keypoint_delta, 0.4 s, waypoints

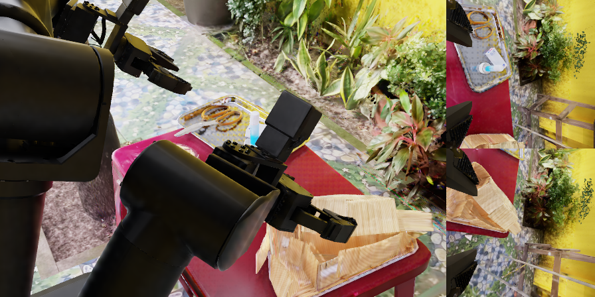R 152 501 541, 64 58 51, 63 0 -78, 82. L -75 501 928, 77 57 29, 36 -1 -93, 82. Camera 740, 0 59 81, 100 0 0

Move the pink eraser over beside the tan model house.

R485498522492514492491515491 L491504512494505487504506490
